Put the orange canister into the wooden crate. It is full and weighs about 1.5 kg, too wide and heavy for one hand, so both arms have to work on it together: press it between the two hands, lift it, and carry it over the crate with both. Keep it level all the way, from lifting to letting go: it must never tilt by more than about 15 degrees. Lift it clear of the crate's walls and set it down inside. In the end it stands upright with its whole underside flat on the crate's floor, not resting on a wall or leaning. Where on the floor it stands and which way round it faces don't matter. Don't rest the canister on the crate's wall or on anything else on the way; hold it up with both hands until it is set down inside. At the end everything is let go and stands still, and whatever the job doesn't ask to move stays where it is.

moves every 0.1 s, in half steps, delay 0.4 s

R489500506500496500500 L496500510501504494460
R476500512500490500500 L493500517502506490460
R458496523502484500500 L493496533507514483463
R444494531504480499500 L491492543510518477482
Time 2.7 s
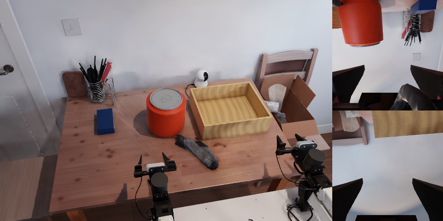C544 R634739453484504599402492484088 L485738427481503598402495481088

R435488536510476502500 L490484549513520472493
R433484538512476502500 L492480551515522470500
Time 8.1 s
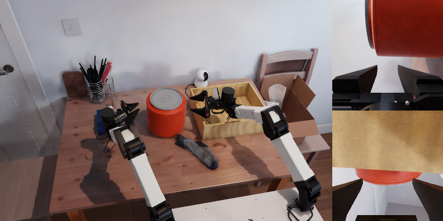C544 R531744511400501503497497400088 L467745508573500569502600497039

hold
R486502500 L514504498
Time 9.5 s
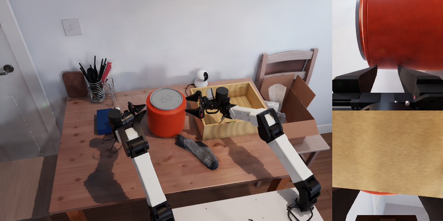C544 R524745511400501500500498400088 L475748508574501568502600497039

R484496487 L514492502
R486496488 L514492502
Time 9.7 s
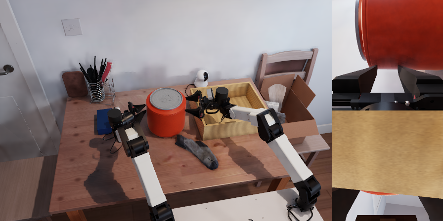C544 R524745511400501501499498400088 L475748508573501568501600497039

R486496486 L516490503
R486496486 L514492502
R486496486 L514492502
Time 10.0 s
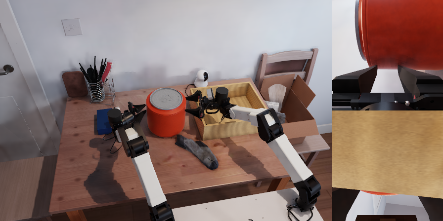C544 R524745511400501501499498400088 L475748508573501568501600497039

R488496486 L514492500
R490496488 L514492498
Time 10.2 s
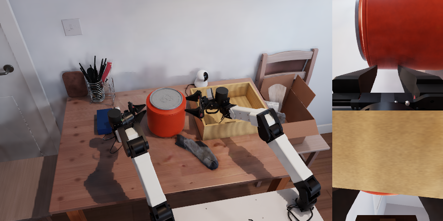C544 R524745511400501501499498400088 L475748508573501568501600497039

R490498488 L514494498502506500500
R492498489 L514494498502506500500
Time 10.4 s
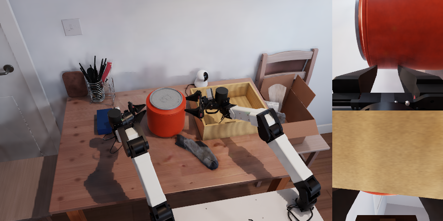C544 R524745511400501502498498400088 L475748508573501569501600497039

R492496489 L514494498502506500500
R492496489 L514494498502506502500
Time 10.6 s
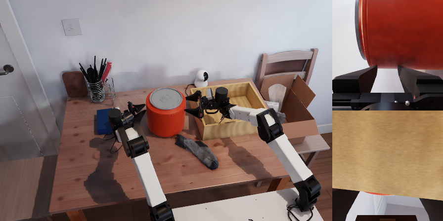C544 R524745511400501502498498400088 L475748509572501569502600497039

R492498489 L512494498502506502500
R492496489 L512494498502506502500
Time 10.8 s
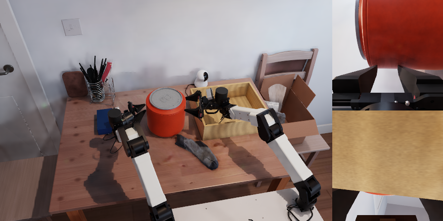C544 R524745511400501502498498400088 L475748509572501569502600496039

R492496489 L513496496504506501500
R492496489 L513496496504506501500
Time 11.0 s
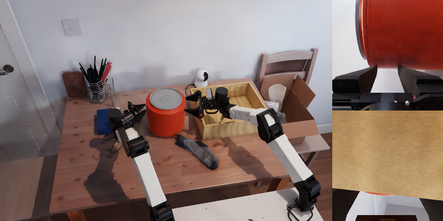C544 R524745511400501502498498400088 L475748509572501570502600496039

R492498489 L513494496504506503500
R492498489 L513494496504506503500
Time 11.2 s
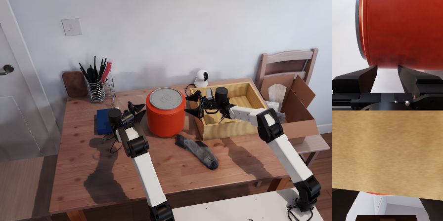C544 R524745511400501502498498400088 L475748509572501569502600496039

R492498489 L513496496504506503500
R480490476504492503500 L529490495504512503500
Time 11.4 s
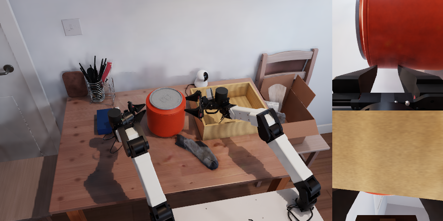C544 R524745511400501502498498400088 L475748509572501570502600496039

R469484467506490503500 L546488491506518503500
R463474455507486505500 L557482487508522503500
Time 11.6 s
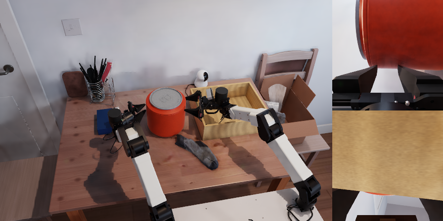C544 R524745511400501502498498400088 L475748509572501570502600496039

R454466444511482508500 L570476483509528506500
R450456435514480510500 L580470481513532506500
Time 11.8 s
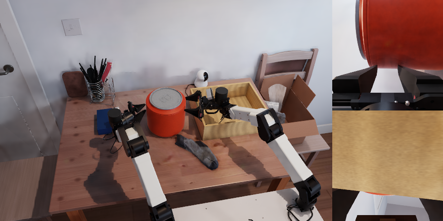C544 R524745511400501502498498400088 L475748509572501570502600496039

R446446424516476511500 L589462478515536509500
R448430425518476513500 L587448476517536509500
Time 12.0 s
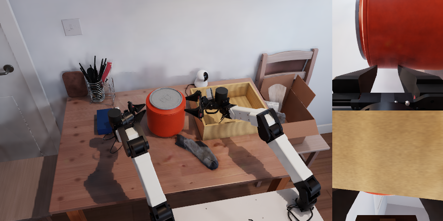C544 R523745511400502502498498400088 L475748509572501570502600496039

R449418425520476513500 L587436476517538509500
R450408423518476513500 L589426474515538509500
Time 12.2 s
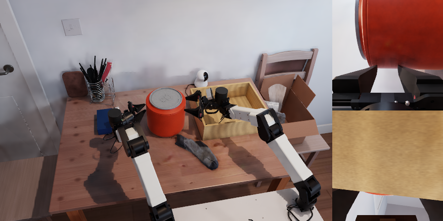C544 R523745511400501502498498400088 L475748509571501570502600496039

R452406423516476511500 L590422472513538506500
R452406421516476511500 L592424472513540506500
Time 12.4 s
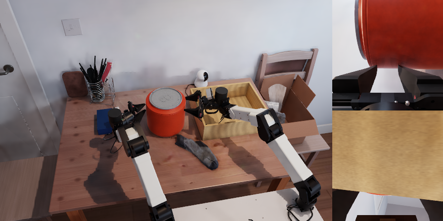C544 R523745512400501503497498400088 L475748509571501571501600497040

R454410422515476509500 L592426470511540506500
R454410420515476509500 L594424469511540506500
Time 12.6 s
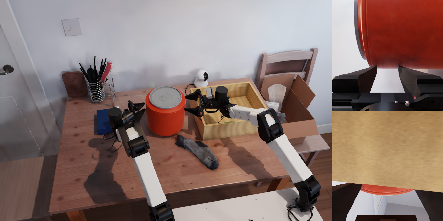C544 R523742512400500503497499400088 L475745509571501571500600498040

R456410420515474509500 L594422469511540508500
R459410418516474511500 L597420467511542508500
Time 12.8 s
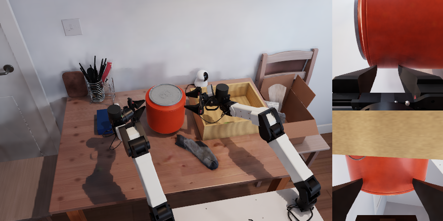C544 R523738512400500503497499400088 L475741509570500571500600499040

R461410417516474511500 L599420466511542508500
R465408415517474509500 L603420462511542506500
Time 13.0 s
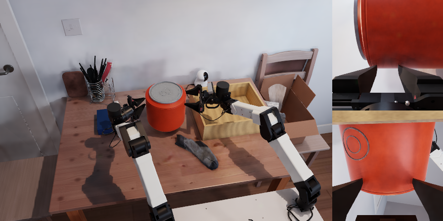C544 R523734512400500503497499400088 L475737509571500571501600499040

R469406416515474509500 L608418461511544506500
R475406415517474509500 L612416460513546506500
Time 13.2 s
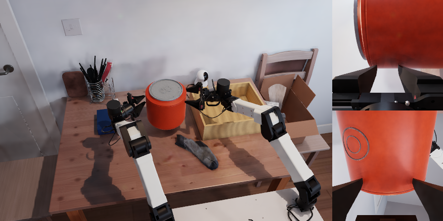C544 R524730511400500503497499400088 L475733509571501571500600499040

R481408416516474511500 L616418458513546506500
R488414415516472511500 L623422455513548506500
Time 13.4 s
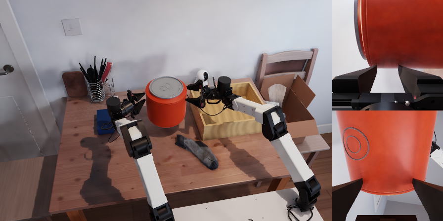C544 R524726511400500503497499400088 L476729509571501571500600498040

R492418414517472509500 L625428454511548508500
R498426415515472509500 L630434450511550508500
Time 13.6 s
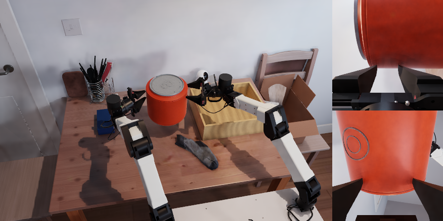C544 R525721510400501504496499400088 L476724509571501570501600498040

R500430413517472509500 L632438449511550506500
R506434414519472509500 L634444447513550506500
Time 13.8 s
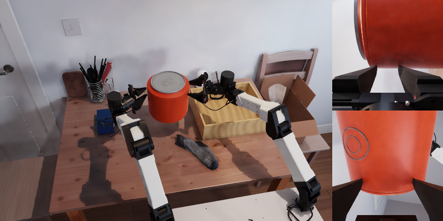C544 R527716510400500505495499400088 L478720508572500570501600499040

R510440414519470509500 L637446445513552506500
R516446417519470509500 L641452446513552506500
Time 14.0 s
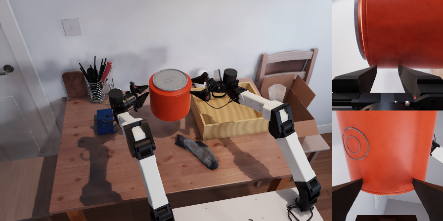C544 R530713509400501505495499400088 L481716508573500569501600498040

R520452418517470509500 L643458444513552506500
R523458419517470509500 L645464445511552506500
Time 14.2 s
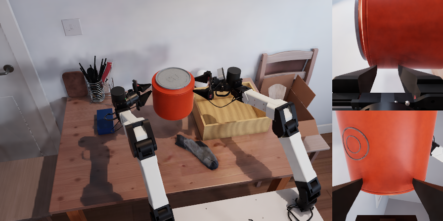C544 R533710508400501506494498400088 L485714507574500567501600498040

R523462423517470509500 L645466447513550506500
R524462427519472507500 L644466451513550506500
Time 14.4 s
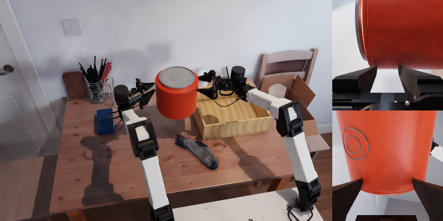C544 R538708507400501507493499400088 L489712507576500565502600498040

R524464429517472507500 L646466453513548504500
R525462435519472507500 L645464457515548505500
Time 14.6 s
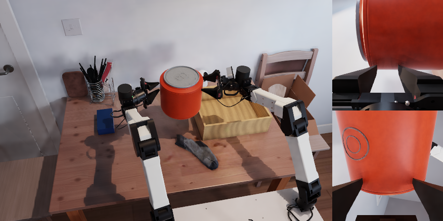C544 R543708506400501507493498400088 L495711506579500562502600498040

R524462437519474507500 L645460459517546505500
R524464441519474507500 L644462461517546505500
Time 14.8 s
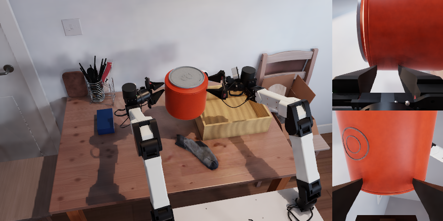C544 R549708506400501508492498400088 L500712506581500558501600497040

R521468447517474505500 L642466464516546503500
R518470450515474505500 L641468466516544503500
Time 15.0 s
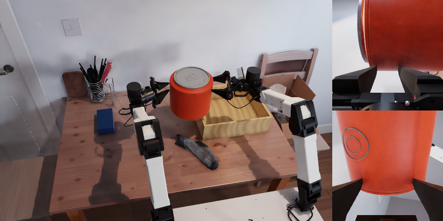C544 R555708506400501509491497400088 L506712506583501556501600496040

R518470452515474505500 L641468466514544502500
R516468454515476505500 L639464468516544503500
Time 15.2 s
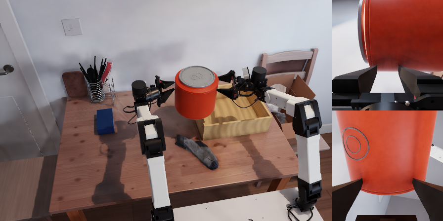C544 R561708506400501510490498400088 L513711507585501553501600497040

R511468455516476503500 L637464468516542501500
R509472459516476503500 L637466470516542501500
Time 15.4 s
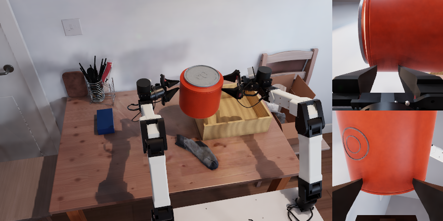C544 R567708507401501511489498401089 L518711509586501550501600498040

R508474463513474504500 L637466470516540501500
R507476467513474504500 L637468470516540501500
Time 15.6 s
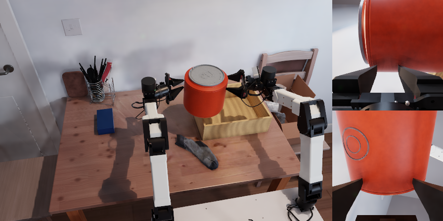C544 R572708508401501512488497401089 L524711511588501548500600497040

R507480469516474503500 L639472470518540501500
R505488472514476502500 L638476472518540499500
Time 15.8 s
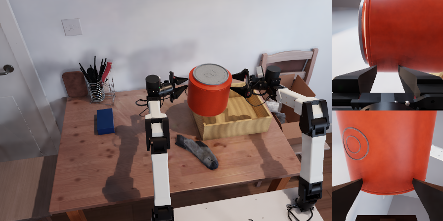C544 R577708510401501514486498401089 L529711513589501546500600498040

R504494474514476502500 L638482472518538499500
R500508478512476504500 L634494473518536499500
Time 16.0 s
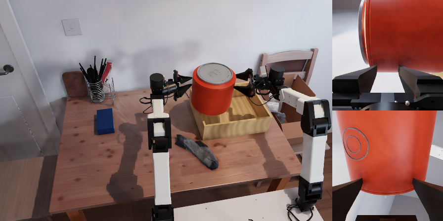C544 R582708512401501516484498401089 L534711516590501544500600498040

R499520482512476504500 L632500473518536499500
R482506473513474504500 L616488460518534499500
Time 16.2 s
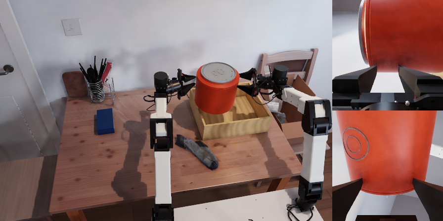C544 R587709514402501517482498402089 L539712519591501542500600498040

R471516465512474502500 L607496451518534499500
R466530462512474502500 L604506448520534499500
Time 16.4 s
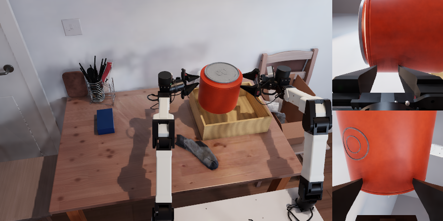C544 R591712517402501519481498402089 L543715522592500540500600498040

R464528462514472502500 L602502446522534500500
R460538459512472502500 L598512443520534499500
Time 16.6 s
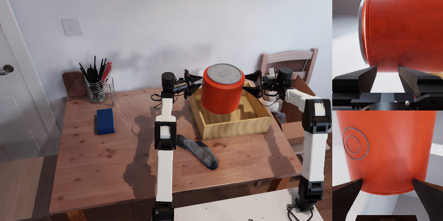C544 R595716519402501521479498402089 L547719526592500539500600498040

R457540454514472502500 L595514441523534498500
R455538452515472505500 L593512438525532498500
